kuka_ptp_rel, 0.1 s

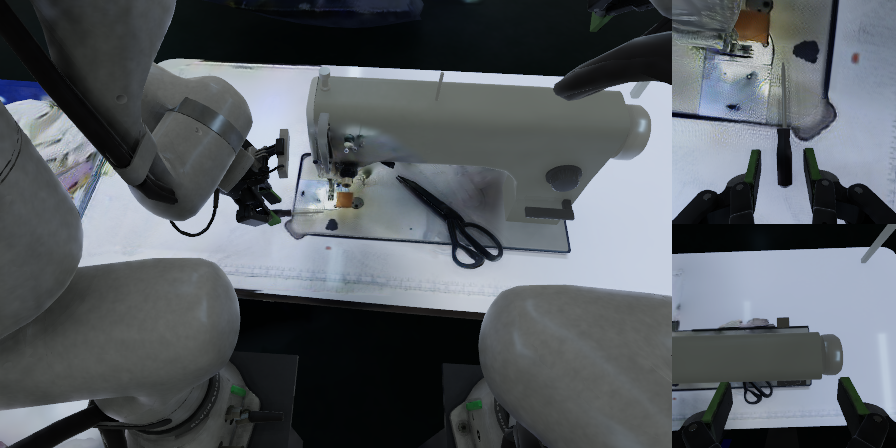R joints -4 -63 -7 -161 -3 127 -4, 351 -289 399, 48 -1 -88, -3 -100 0, 91. L joints 11 7 -17 -160 -72 158 149, 334 162 22, 5 -40 -91, -99 -12 0, 41. Camera -105 0 723, 51 6 -86, 6 -100 -3

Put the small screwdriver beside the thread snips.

L: GRIP(41.9)
